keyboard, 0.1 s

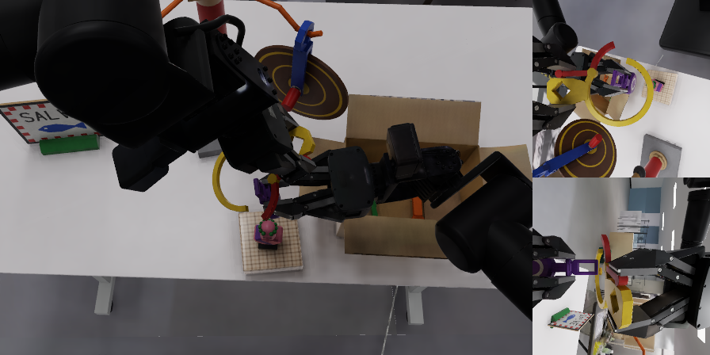R 9 619 250, -99 5 -13, -14 -10 99, 24. L 32 530 271, 49 86 16, -32 0 95, 46. Camera 861, 0 91 40, 100 0 0

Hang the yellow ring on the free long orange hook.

R> a1 r4 s2 q1 l1 x24 L> x46
